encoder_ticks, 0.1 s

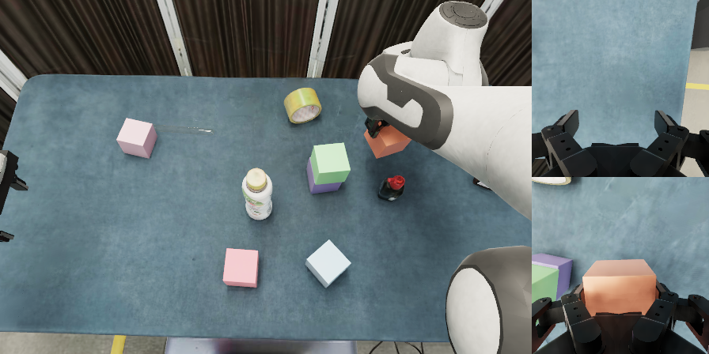R joints -5 25 1 -108 1 133 -72, 634 -295 148, 1 2 -100, 38 -93 -2, 66. L joints 8 -18 16 -145 6 128 64, 387 430 246, -1 0 -100, -100 -1 1, 85. Camera 206 -26 869, 38 1 -92, 2 -100 0
1987,2332,2054,823,2062,3560,1224,66,2138,1849,2231,397,2121,3501,2782,85

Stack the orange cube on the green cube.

2053,2267,2055,845,2046,3469,1391,26,2138,1849,2231,397,2121,3501,2782,85
